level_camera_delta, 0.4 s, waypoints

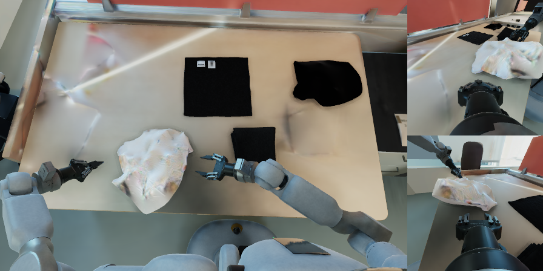R -5 1035 241, -79 55 26, 31 0 95, 57. L -397 1038 251, 58 67 46, 62 0 -78, 0. Camera 1092, 1 94 33, 100 -1 0

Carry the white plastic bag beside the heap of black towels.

R466538496499500500499 L530533498500500500500
